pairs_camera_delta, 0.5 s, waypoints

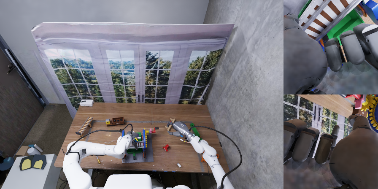R 220 286 1226, -47 34 82, 4 93 -36, 27, tips -72 -143 226, -70 -179 228, -35 -148 128, -15 -150 123, 1 -156 117. L -49 424 1244, -6 85 53, -4 -53 85, 61, tips -64 136 222, -66 211 222, -27 155 120, -5 155 118, 13 161 109. Camera 1312, -1 -70 -71

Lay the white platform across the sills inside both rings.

R: position x=+0 y=+0 z=+0 rotation rx=+0.0 ry=+0.0 rz=-0.1 grip=+1 thumb thumb_x=+0 thumb_y=+0 thumb_z=+0 middle middle_x=+0 middle_y=+0 middle_z=+0 | L: position x=+3 y=+5 z=+3 rotation rx=+1.3 ry=-0.6 rz=+0.2 grip=-43 thumb thumb_x=+0 thumb_y=-1 thumb_z=+0 index index_x=+0 index_y=+0 index_z=+0 middle middle_x=+0 middle_y=+0 middle_z=+0 little little_x=+0 little_y=+0 little_z=+0
